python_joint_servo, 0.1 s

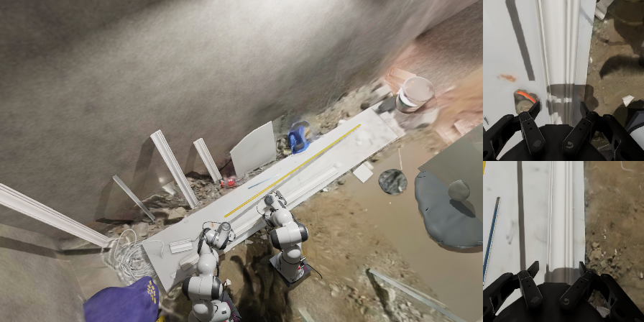R joints 42 5 -63 -156 -25 162 93, 380 -482 76, 0 -23 -97, -100 2 0, 88. L joints -21 14 -19 -132 24 131 33, 388 47 92, -1 30 -95, -100 2 2, 88. Camera 0 -1 2371, 34 -19 -92, -55 -84 -3
right.servo_j([0.739, 0.094, -1.106, -2.728, -0.432, 2.827, 1.623])
right.gripper.move(0.088)
left.servo_j([-0.358, 0.249, -0.331, -2.306, 0.423, 2.293, 0.567])
left.gripper.move(0.088)

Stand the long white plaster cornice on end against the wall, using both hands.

right.servo_j([0.708, 0.135, -1.062, -2.727, -0.361, 2.856, 1.574])
left.servo_j([-0.359, 0.265, -0.325, -2.305, 0.439, 2.308, 0.558])
